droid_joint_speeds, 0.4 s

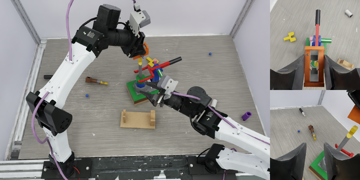R joints 49 53 35 20 -9 -15, 222 -25 290, 53 85 4, 81 -52 26, 32. L joints -33 106 121 -48 30 20, 371 -20 339, 33 -81 -48, -93 -37 -1, 32. Camera -182 16 959, 51 -1 -86, -3 -100 -1

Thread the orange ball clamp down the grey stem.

[0.00, 0.00, 0.00, 0.00, 0.00, 0.00, 0.63, -0.02, -0.06, -0.17, 0.11, -0.01, -0.01, 0.76]
